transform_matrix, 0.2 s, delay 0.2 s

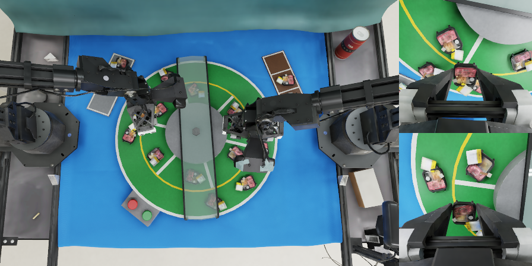R -9 -144 91, 0 -3 -100, 9 100 -3, 36. L 45 146 92, -1 1 -100, -97 -23 1, 36. Camera -174 -7 795, 23 0 -97, 0 -100 0
right matrix: -0.996 0.091 0.000 -0.009 0.091 0.995 -0.027 -0.144 -0.003 -0.027 -1.000 0.091; gripper: 0.036
left matrix: 0.227 -0.974 -0.013 0.045 -0.974 -0.227 0.009 0.146 -0.012 0.011 -1.000 0.092; gripper: 0.036

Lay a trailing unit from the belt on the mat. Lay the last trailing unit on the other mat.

right matrix: -0.952 0.305 -0.004 0.046 0.305 0.952 -0.026 -0.164 -0.004 -0.026 -1.000 0.088; gripper: 0.000
left matrix: 0.220 -0.975 -0.013 0.060 -0.975 -0.220 0.007 0.164 -0.009 0.011 -1.000 0.089; gripper: 0.000
